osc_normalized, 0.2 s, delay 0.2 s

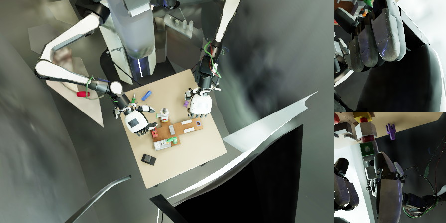R 411 -61 113, 12 95 -29, -98 16 12, 44, tips 43 108 67, 46 39 74, 22 75 5, 35 74 -9, 46 75 -28. L 410 116 126, -38 -69 -62, 92 -28 -26, 34, tips 38 -104 73, 39 -44 75, 22 -73 14, 36 -74 -2, 51 -73 -16. Camera 766 -135 1452, -26 10 -96, 37 93 0

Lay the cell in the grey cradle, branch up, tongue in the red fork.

[-0.020, 0.007, -0.030, -0.023, -0.038, -0.052, -0.06, 0.000, 0.000, 0.000, 0.000, 0.000, 0.000, 0.000, 0.000, 0.000, 0.000, 0.000, 0.000, 0.000, 0.000, 0.000, 0.000, 0.000, 0.000, 0.000, 0.000, 0.000, 0.16, 0.000, 0.000, 0.000, 0.000, 0.000, 0.000, 0.000, 0.000, 0.000, 0.000, 0.000, 0.000, 0.000, 0.000, 0.000]
